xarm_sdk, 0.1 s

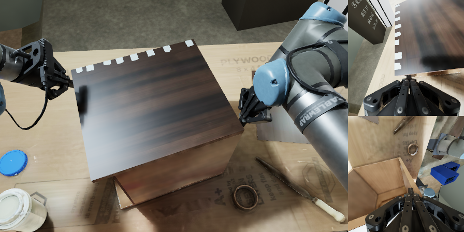R 427 -184 324, -32 41 -85, -95 -15 29, 0. L 598 286 323, 30 -46 -83, -95 -16 -26, 1. Camera 124 16 902, 51 -4 -86, -7 -100 0
right.set_servo_cartesian([427.2, -183.8, 323.8, 161.4, 26.2, -89.5])
right.set_gripper_position(2)
left.set_servo_cartesian([598.1, 286.1, 322.7, -162.8, -29.4, -89.3])
left.set_gripper_position(7)

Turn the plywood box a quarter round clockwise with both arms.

right.set_servo_cartesian([421.1, -179.4, 324.6, 161.9, 26.6, -90.3])
right.set_gripper_position(0)
left.set_servo_cartesian([605.0, 281.8, 324.7, -162.2, -29.4, -91.2])
left.set_gripper_position(4)
